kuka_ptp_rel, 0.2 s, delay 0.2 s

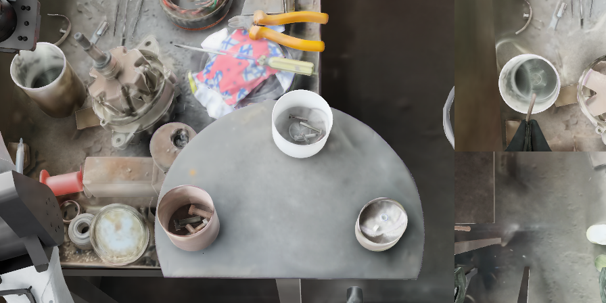R joints -13 77 97 -83 -6 -10, 277 -276 306, 47 0 -89, -2 -100 -1, 98. L joints 17 131 144 -80 -2 21, 490 379 213, 36 13 -92, -4 -99 -16, 2. Camera 3 -8 905, 41 12 -91, 3 -99 -11

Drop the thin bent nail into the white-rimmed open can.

R: GRIP(98.2)
L: PTP_REL {A1 0.03, A2 1.61, A3 0.69, A4 -0.05, A5 -0.03, A6 0.00}
L: GRIP(0.0)
